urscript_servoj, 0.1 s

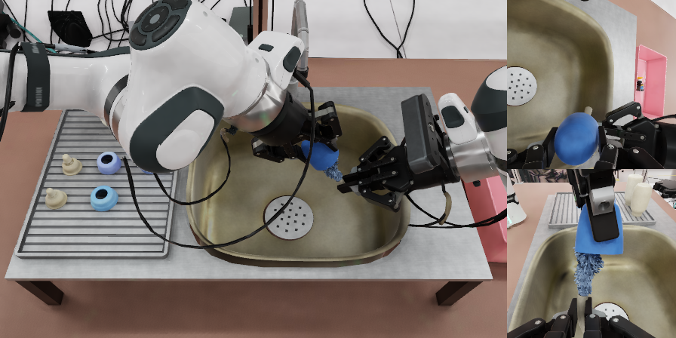R joints 21 -13 13 -147 84 139 -119, 381 -144 268, 8 80 -60, 100 -7 5, 12. L joints -16 15 -43 -111 -3 155 -59, 402 -90 335, 19 -56 -81, 6 -82 57, 48. Camera -1 7 873, 56 1 -83, 2 -100 0
servoj([0.3663, -0.2303, 0.2195, -2.5574, 1.4702, 2.4226, -2.0793]) # right
rq_move(220) # right
servoj([-0.2708, 0.2539, -0.7484, -1.9353, -0.0486, 2.7090, -1.0222]) # left
rq_move(117) # left

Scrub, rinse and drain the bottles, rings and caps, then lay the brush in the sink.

servoj([0.3693, -0.2338, 0.2242, -2.5707, 1.4620, 2.4253, -2.0770]) # right
rq_move(255) # right
servoj([-0.2733, 0.2576, -0.7468, -1.9330, -0.0454, 2.7079, -1.0228]) # left
rq_move(231) # left
